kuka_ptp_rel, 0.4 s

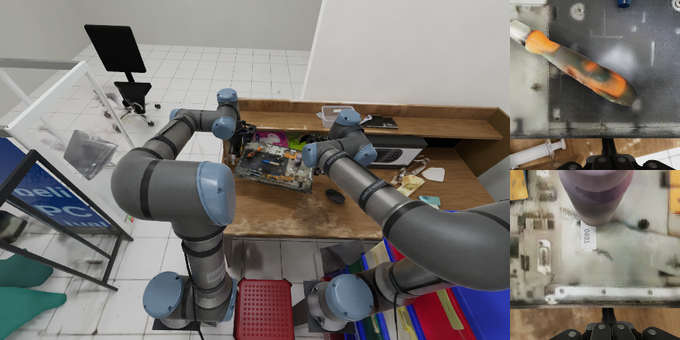R joints -76 -90 -113 -65 95 -62, 483 -265 175, 1 9 -100, 97 -25 -1, 0. L joints -92 -107 -93 -72 85 102, 579 92 174, -3 -10 -100, -97 24 0, 0. Camera -102 27 920, 62 -2 -78, 1 -100 3

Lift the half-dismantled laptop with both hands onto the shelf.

R: PTP_REL {A1 -1.67, A2 -5.86, A3 14.65, A4 -9.56, A5 0.39, A6 -9.75}
L: PTP_REL {A1 0.50, A2 1.93, A3 5.31, A4 -6.47, A5 -0.11, A6 -7.30}
L: GRIP(0.1)
